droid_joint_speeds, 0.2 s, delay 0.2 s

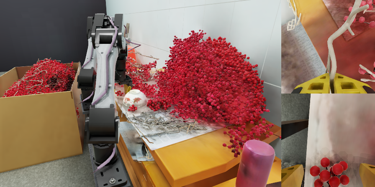R joints 69 129 101 -54 -5 -29, 154 218 17, -2 16 -99, 99 14 0, 65. L joints 63 135 135 -80 34 91, 303 616 145, 57 -13 -81, -46 -87 -18, 3. Camera -50 -642 368, 32 87 -37, 94 -35 -1

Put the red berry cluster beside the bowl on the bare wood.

[0.00, -0.01, -0.04, 0.02, 0.00, 0.00, 0.77, 0.00, -0.05, -0.05, 0.05, -0.01, 0.00, 0.69]
